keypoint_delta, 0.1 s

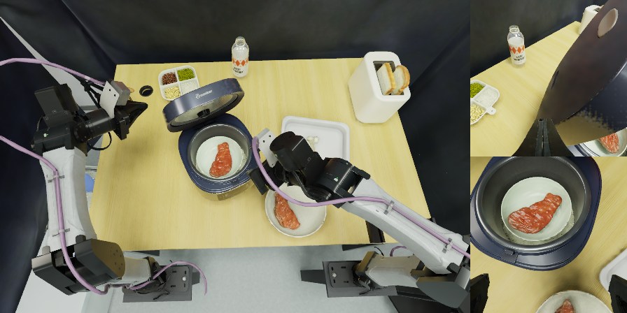R 62 662 266, -47 75 47, 73 3 68, 89. L -249 578 390, 68 38 63, 68 -2 -73, 0. Camera 939, -2 92 39, 100 2 0

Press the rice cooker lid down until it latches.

R535510488498502499503496507 L517497532511486495512486497
